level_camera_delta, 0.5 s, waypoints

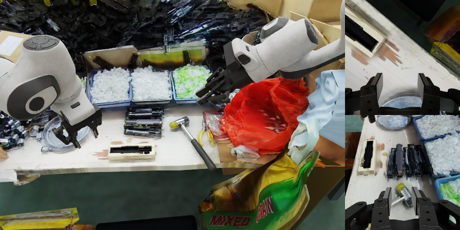R 78 583 629, -76 65 2, 2 0 100, 28. L -262 645 526, 3 100 5, -77 5 -64, 46. Camera 727, -1 72 69, 100 2 0

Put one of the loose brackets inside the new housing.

R500500500 L358524504495570505500
